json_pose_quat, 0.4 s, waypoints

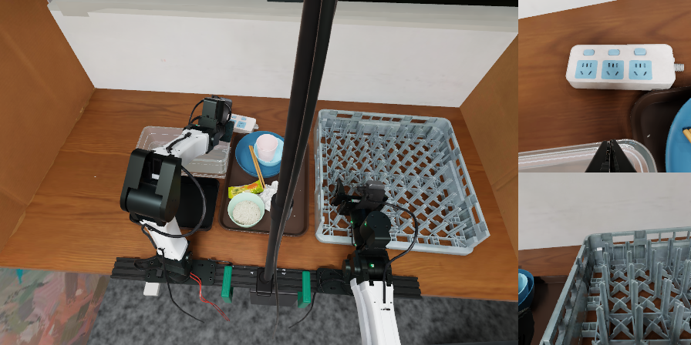R 242 -242 181, 100 3 -7, 2 -99 -10, 93. L 461 178 150, 75 -3 -66, -15 -98 -12, 0. Camera -190 18 903, 53 2 -85, 6 -100 1
{"right": {"position": [0.242, -0.242, 0.181], "rotation": [0.042, -0.732, 0.027, -0.679], "gripper": 0.093}, "left": {"position": [0.461, 0.178, 0.150], "rotation": [0.023, -0.907, 0.090, -0.411], "gripper": 0.000}}

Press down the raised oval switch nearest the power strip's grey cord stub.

{"left": {"position": [0.579, 0.130, 0.104], "rotation": [-0.021, -0.949, 0.123, -0.291]}}
